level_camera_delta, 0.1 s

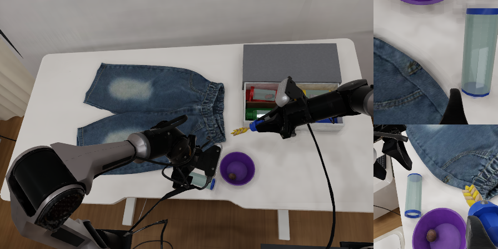R 105 694 311, -83 56 1, 30 43 85, 21. L -95 753 213, 6 100 0, -29 2 -96, 54. Camera 856, -13 90 42, 99 14 0

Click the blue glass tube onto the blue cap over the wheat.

R500500500500500500479 L494507498500505506501
